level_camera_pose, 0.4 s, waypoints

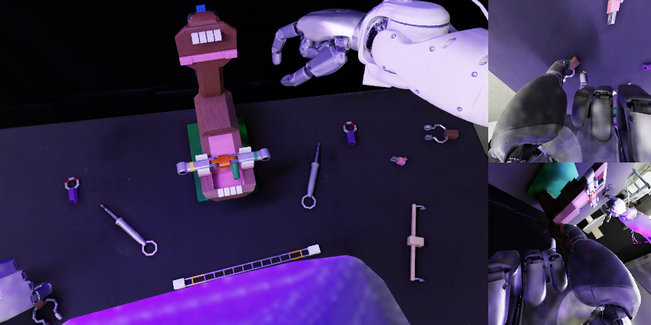R 69 563 442, -54 83 -13, 26 2 -97, 32, tips -49 -71 195, -47 -115 200, -27 -77 97, -7 -80 92, 12 -87 82. L -390 756 87, -19 96 19, 71 0 70, 29, tips -48 73 189, -45 115 195, -27 81 96, -7 82 90, 12 88 79. Camera 798, 0 91 42, 100 0 0
R517641360446583487526502403032t500500500i500500500m500500500r500500500l500500500 L402689272481596519571500570029t500500500i500500500m500500500r500500500l500500500

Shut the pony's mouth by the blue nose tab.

R511633365429565474508471405035t500499500 L403689272481596519571500570032i500499500
